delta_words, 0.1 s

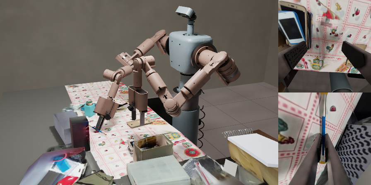R -245 831 1651, -37 85 -38, -59 -53 -60, 6. L -6 729 1546, 1 100 0, -50 1 87, 82. Camera 852, 0 34 94, 100 0 0

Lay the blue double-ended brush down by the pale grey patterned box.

R right 3 up 3 near 4 tipaway 0 close 6 L right 0 tipaway 0
